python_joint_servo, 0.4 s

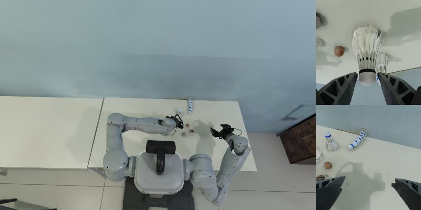R joints -110 -67 138 -114 -3 38 70, 362 -415 133, 76 28 -58, 36 -93 2, 79. L joints 19 -72 9 -103 76 -19 -56, 428 -143 88, 57 -41 -71, 58 82 0, 32. Camera -156 17 1245, 52 1 -85, 5 -100 2
right.servo_j([-1.914, -1.169, 2.416, -1.990, -0.053, 0.665, 1.223])
right.gripper.move(0.079)
left.servo_j([0.331, -1.258, 0.159, -1.800, 1.320, -0.324, -0.986])
left.gripper.move(0.032)

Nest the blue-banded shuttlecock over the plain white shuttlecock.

left.servo_j([0.332, -1.261, 0.159, -1.801, 1.320, -0.322, -0.989])
left.gripper.move(0.050)
